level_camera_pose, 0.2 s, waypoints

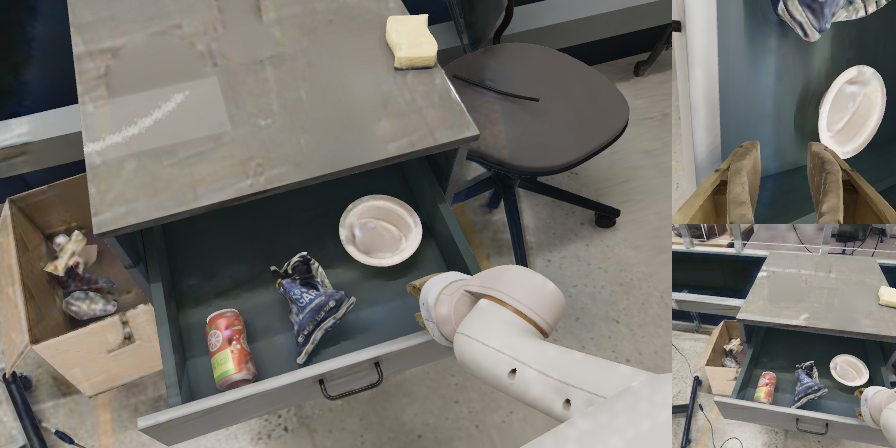R 128 778 332, -21 86 47, -32 -51 80, 33. Camera 682, 0 86 52, 100 0 0
R532694333479586547468449580033

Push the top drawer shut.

R532694310485589542470455584034
